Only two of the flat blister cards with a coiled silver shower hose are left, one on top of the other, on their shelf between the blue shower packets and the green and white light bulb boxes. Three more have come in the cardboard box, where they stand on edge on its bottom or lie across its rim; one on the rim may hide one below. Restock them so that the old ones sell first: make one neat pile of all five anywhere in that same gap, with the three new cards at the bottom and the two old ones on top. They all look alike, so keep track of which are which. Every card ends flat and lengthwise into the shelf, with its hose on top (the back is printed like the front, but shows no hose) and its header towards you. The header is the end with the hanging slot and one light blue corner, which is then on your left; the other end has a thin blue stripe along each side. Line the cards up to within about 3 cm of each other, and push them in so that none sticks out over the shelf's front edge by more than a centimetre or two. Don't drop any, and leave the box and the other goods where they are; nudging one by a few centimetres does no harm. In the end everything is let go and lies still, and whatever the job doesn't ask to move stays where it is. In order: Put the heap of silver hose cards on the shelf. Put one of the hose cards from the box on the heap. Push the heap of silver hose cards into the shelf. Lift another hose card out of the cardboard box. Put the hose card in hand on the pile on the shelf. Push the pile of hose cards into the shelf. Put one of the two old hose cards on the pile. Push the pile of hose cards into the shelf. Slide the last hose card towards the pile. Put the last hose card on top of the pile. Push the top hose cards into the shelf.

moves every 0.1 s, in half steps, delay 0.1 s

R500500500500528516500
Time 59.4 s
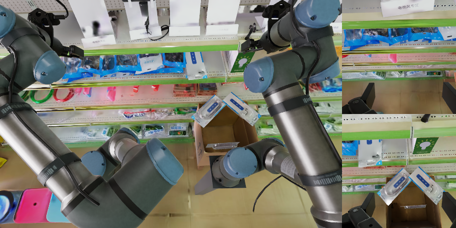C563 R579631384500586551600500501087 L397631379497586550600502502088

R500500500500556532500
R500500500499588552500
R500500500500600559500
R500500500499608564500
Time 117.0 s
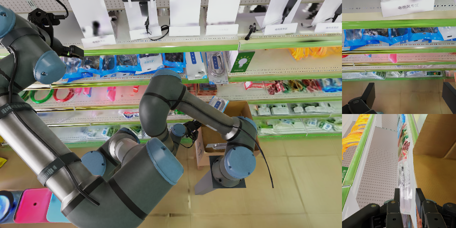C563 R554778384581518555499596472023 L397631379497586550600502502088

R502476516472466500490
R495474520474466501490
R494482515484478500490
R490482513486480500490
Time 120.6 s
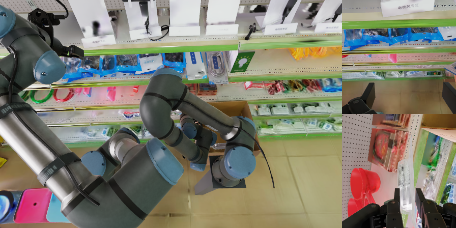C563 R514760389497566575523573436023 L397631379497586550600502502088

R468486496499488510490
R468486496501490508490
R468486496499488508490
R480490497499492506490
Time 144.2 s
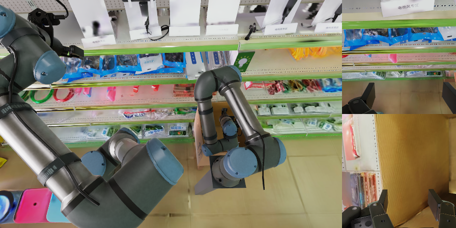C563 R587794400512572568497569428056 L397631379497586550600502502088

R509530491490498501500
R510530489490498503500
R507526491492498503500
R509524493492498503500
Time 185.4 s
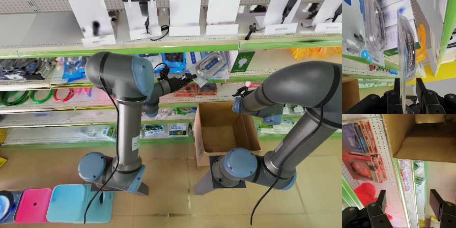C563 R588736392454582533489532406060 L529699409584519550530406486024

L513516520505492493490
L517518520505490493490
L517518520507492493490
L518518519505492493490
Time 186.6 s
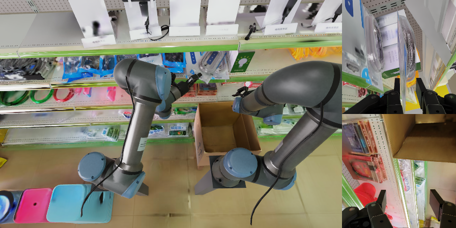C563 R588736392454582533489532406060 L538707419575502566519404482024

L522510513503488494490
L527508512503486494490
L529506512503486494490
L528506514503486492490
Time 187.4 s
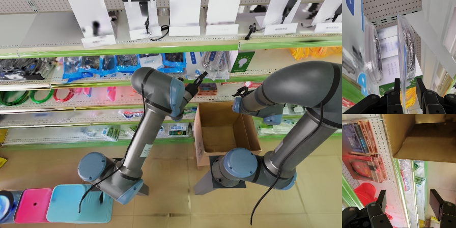C563 R588736392454582533489532406060 L547711425563495578515403482024

L532504504499486496490
L531504506499486496490
L531502506499486496490
L526502505499488496490
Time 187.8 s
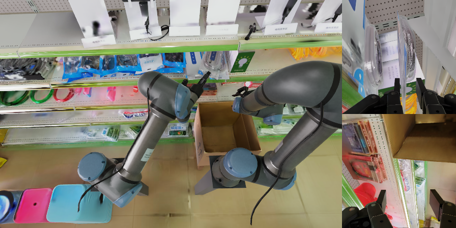C563 R588736392454582533489532406060 L552711426555494583514402484024

L524502501497488496490
L527502498497488496490
L533502496497488496490
L533504496497488496490
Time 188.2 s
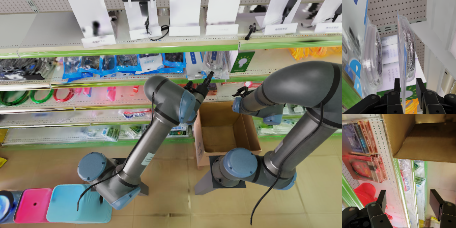C563 R588736392454582533489532406060 L557712426548495587513402487024

L533504496497488496490
L531502496497488496490
L529502494495488493490
L527504492495490493490
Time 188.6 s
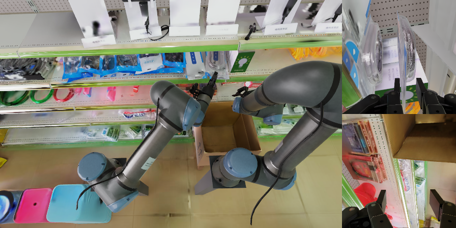C563 R588736392454582533489532406060 L562712426541496591511401490024

L528506490495492493490
L525504491495492493490
L523504493495492493490
L521502495497494496490
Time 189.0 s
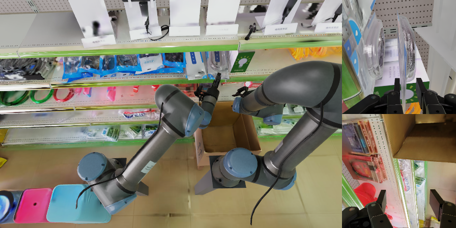C563 R588736392454582533489532406060 L567713424535497594507400495024

L519504494497494496490
L519502494497496496490
L515502494497496496490
L512504498
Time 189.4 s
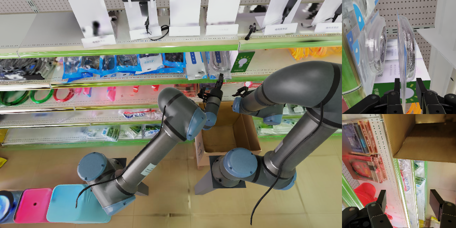C563 R588736392454582533489532406060 L570714424532499595504400497024

L508508499500498498490
L508510503500498498490
L506508503
L506508503498498498490
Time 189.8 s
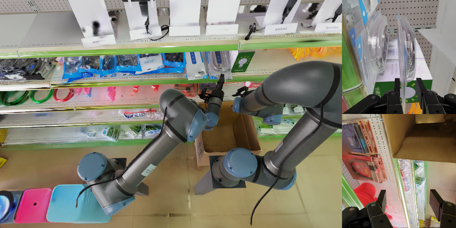C563 R588736392454582533489532406060 L572715424531499595503400498024

L506506501
L506506501
L506504501500498498490
L504506501
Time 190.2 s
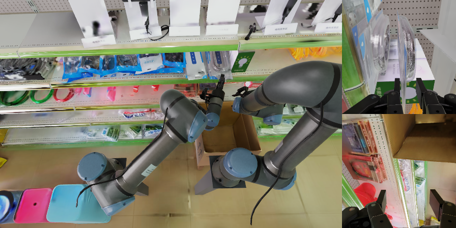C563 R588736392454582533489532406060 L572716424530499596502400498024

L504504501
L504504501
L506504501498500498490
L504506501
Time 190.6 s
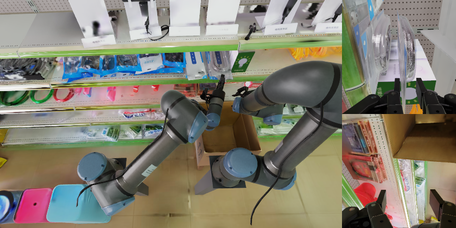C563 R588736392454582533489532406060 L573717425529499596502400498024

L504504501
L504504501
L504504501
L504504501498498498490
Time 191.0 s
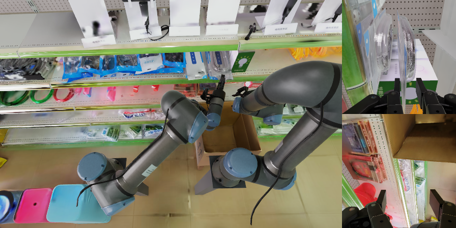C563 R588736392454582533489532406060 L574718425529500596501400499024

L504504501
L504502501
hold
hold
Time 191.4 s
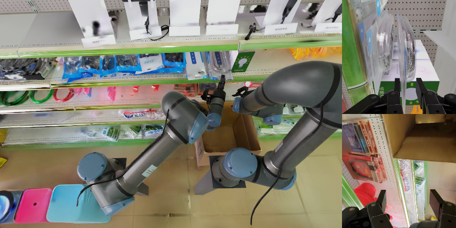C563 R588736392454582533489532406060 L574719425528500596500400500024

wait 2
L500512498
L498524498
L498532500
L496532499
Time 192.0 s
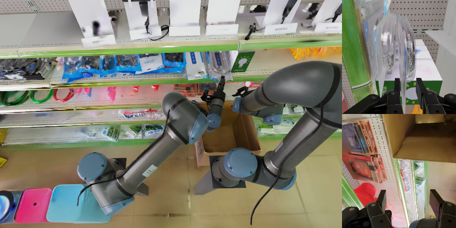C563 R588736392454582533489532406060 L574721425528500596500400500024

L498522500500500500523
L498510500500500500523
L500500502500500500523
L500500502500500500517
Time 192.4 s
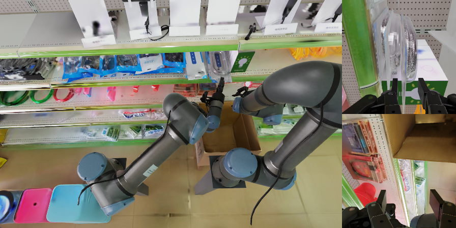C563 R588736392454582533489532406060 L574725425528500596500400500035

L500500502500500500505
hold
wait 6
L498502512
L499500524
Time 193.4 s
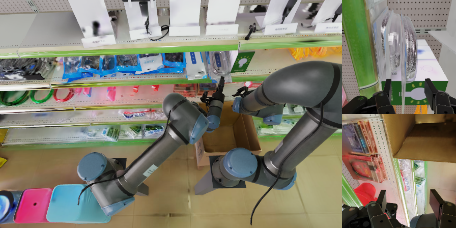C563 R588736392454582533489532406060 L574725425528500596500400500047

L498500532
L500500532
L500500532
L501500526
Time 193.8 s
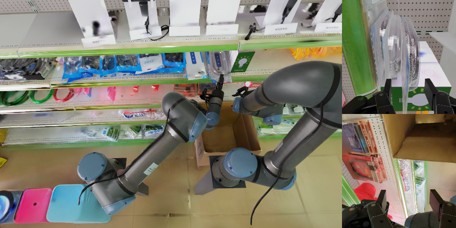C563 R588736392454582533489532406060 L574725431528500596500400500047

L499500526
L498500528
L497500534
L497500534
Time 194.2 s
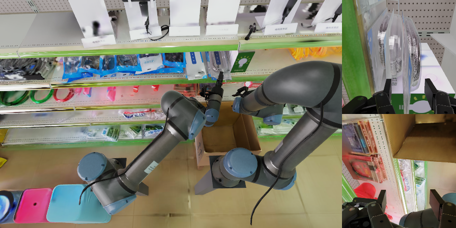C563 R588736392454582533489532406060 L573725436528500596500400500047

L500500532
L499500526
R493498505504498497500 L496500503
R484496512509498495500 L492500483
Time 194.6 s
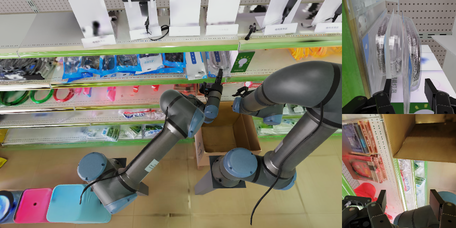C563 R588736392454582534490533406060 L573725441528500596500400500047

R480496515513500494500 L492498469
R480496513511500495500 L494492467
R480498511511500493500 L492492469
R480496511511498493500 L492492469
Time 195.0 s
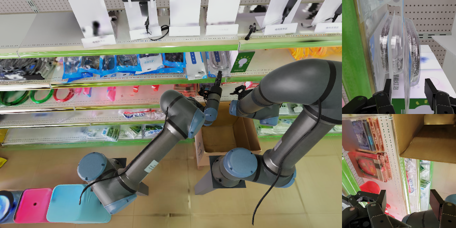C563 R584735394457581539491540409060 L572726436528500596500400500047

R485498510509500495500 L493492475
R485498510509500495500 L494494473502500500506
R482498512509500495500 L492494473502500500506
R480498511511498493500 L490494468500500500506
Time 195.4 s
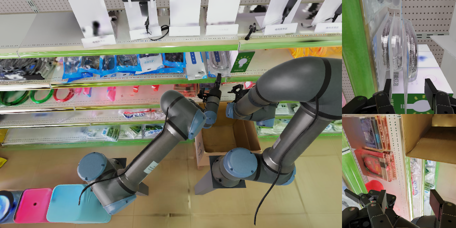C563 R581734397460580544493546411060 L570726431528500596500400500049

R480498511511498495500 L490492468
R480498511511500495500 L490492468
R480496513511500495500 L490492468
R482496512511500493500 L492492471
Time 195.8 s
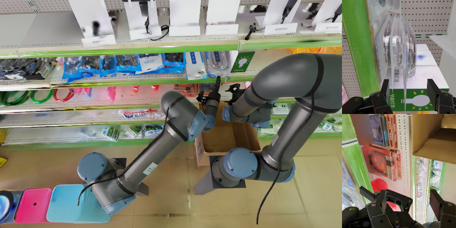C563 R577733399462578550496552415060 L568726426528501596501400500053

R482498512511500493500 L485492478502504500500
R483498510511500495500 L476490487502508500500
R483496510511500495500 L469490492502510500500
R483496510511498495500 L471488494500508500500
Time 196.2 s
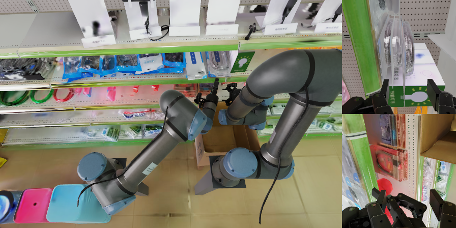C563 R574732401464575556498559419060 L565725422531500595501400500053

R482496512511500495500 L471488492500508500500
R482498512510500497500 L471488494500508500500
R483496510511500495500 L469488492502508500500
R485498508509498495500 L474490495502506500500
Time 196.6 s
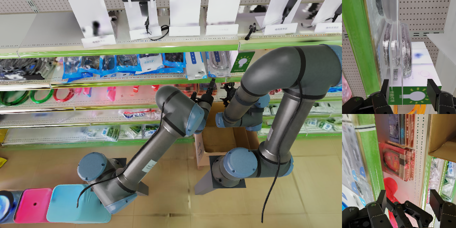C563 R570731403466572561500564424060 L559724420536501593501400500053

R485496508509500495500 L472488496500506500505
R485496510508500497500 L472490498500508500505
R483496510510500497500 L468488500500510500505
R483496510510500497500 L470488500500510500500
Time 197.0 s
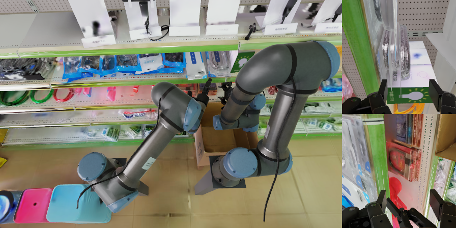C563 R567730405468569565502569428060 L554723420540501591502400500058

R483498508510500497500 L470488500500508500500
R483496510510500497500 L470488500500508500500
R483496510510500497500 L468488500502508502500
R483496510509500495500 L468488500502510502500
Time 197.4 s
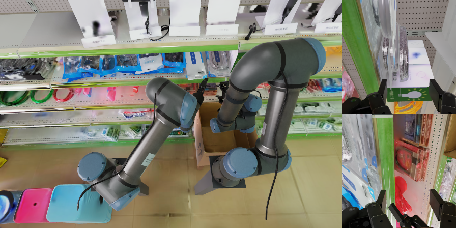C563 R564729407469564570503574433060 L548722420546501589502400500058

R489498507506500497500 L480490499500506500500
R489498507506500497500 L480490499500506500500
R487498506508500499500 L476488499500506500500
R483496508510500497500 L468488498500508502500
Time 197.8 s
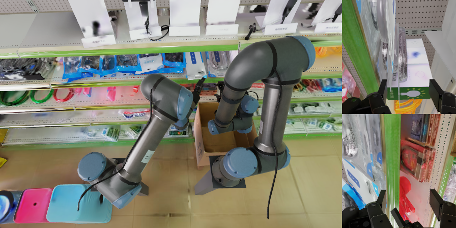C563 R561728409470561573505577437060 L544721420550502587503400500058

R483496508510500497500 L470488498498508502500
R483496510510502497500 L470486500500508502500
R483496510510502497500 L468486500500508502500
R483496510510500497500 L468488500500508502500
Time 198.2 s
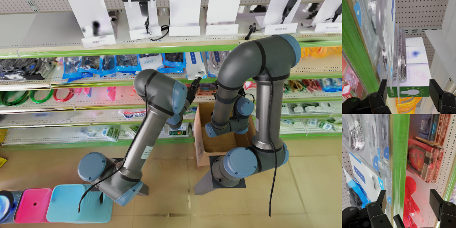C563 R558727411471556577506582442060 L538720419554504584505400501058

R483494508510500497500 L470488498500508502500
R489498507506500499500 L480490499500506500500
R489498507506500499500 L480488499500506500500
R489496507508500499500 L476488499498506500500
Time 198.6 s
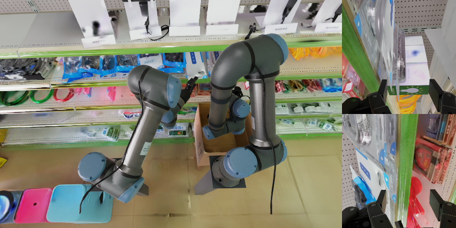C563 R555726412471552580507585447060 L533719419558505581506400502058

R483494508512500498500 L468486498498508502500
R483494508510502499500 L468488498498508502500
R483496508510502499500 L468488500500508502500
R483494508510502499500 L470488500500508502500
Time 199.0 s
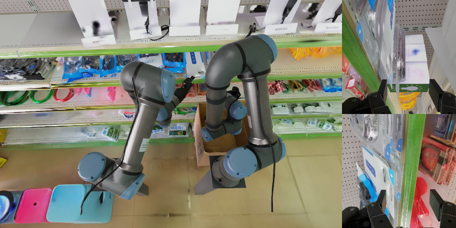C563 R552724413472547584507588453060 L527718419562507578507400503058

R483496508512500498500 L470486498500508502500
R483494508510500497500 L470486498498508502500
R489498505506500499500 L478490499
R490496503506502499500 L478492499500506502500
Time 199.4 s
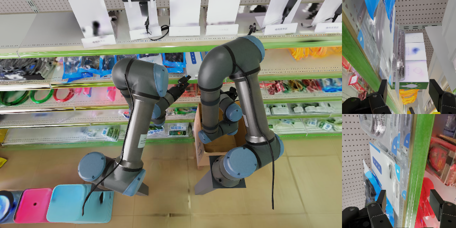C563 R549723415473542587508591459060 L522716419565508575508400504058

R490496503510502499500 L476492499500506502500
R483496504512502500500 L468488498498508502500
R483496504512500502500 L470486498498506502500
R483496504510500501500 L470488498498508502500
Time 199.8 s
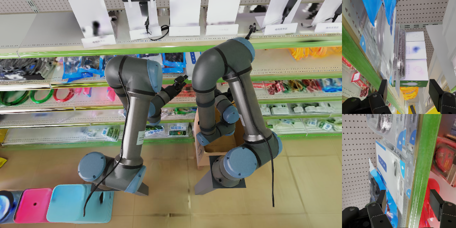C563 R546722415474536589508593465060 L517715418568510572509401505058

R485494504510502499500 L470488498500508502500
R485494504510502499500 L468490498498508502500
R483494504512502500500 L468488498498506502500
R490498503508500499500 L480490499
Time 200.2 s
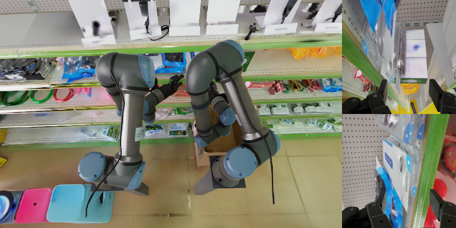C563 R543721416474530592507595471060 L511714418572512569511401506058

R490498499508500499500 L480490499500506500500
R490496497508502501500 L476492499500506500500
R484494496510502501500 L468490498500508500500
R484494498510502501500 L470488496500508500500
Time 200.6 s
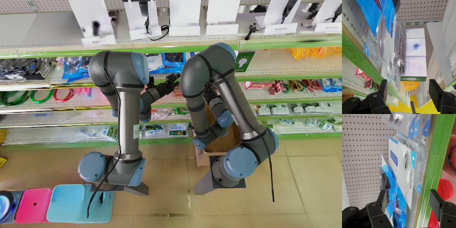C563 R541720416475524594507597477060 L507713418574513566511401507058

R484494498510500501500 L470488498498508500500
R484494498512502502500 L468488498498508502500
R486494496512502502500 L468490498498506502500
R486494496510502501500 L470490498500506502500
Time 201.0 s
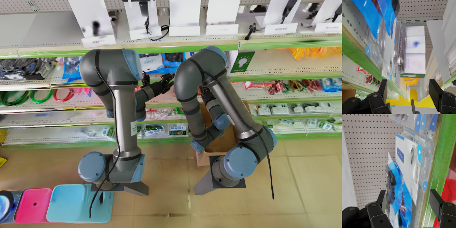C563 R538718415475517595505598483060 L501711417577514562512401508058

R490496497506500501500 L480492499
R490496497506500501500 L482492498500506500500
R491498495506502503500 L482492498
R491496495508502503500 L478492497500506500500
